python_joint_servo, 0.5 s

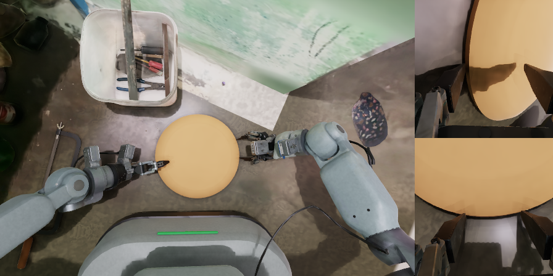R joints -60 54 -3 66 -15 21 -59, 254 -180 17, -11 62 -78, 99 17 -1, 64. L joints 56 -40 40 -81 -99 19 10, 206 92 30, 13 -70 -70, 12 -69 71, 65. Camera 296 1 879, -1 -8 -100, 1 -100 8
right.servo_j([-1.048, 0.934, -0.061, 1.157, -0.270, 0.364, -1.038])
right.gripper.move(0.064)
left.servo_j([0.981, -0.702, 0.702, -1.414, -1.724, 0.327, 0.180])
left.gripper.move(0.065)

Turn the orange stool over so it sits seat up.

right.servo_j([-1.048, 0.950, -0.065, 1.147, -0.270, 0.374, -1.036])
right.gripper.move(0.063)
left.servo_j([0.983, -0.676, 0.698, -1.464, -1.740, 0.327, 0.159])
left.gripper.move(0.064)
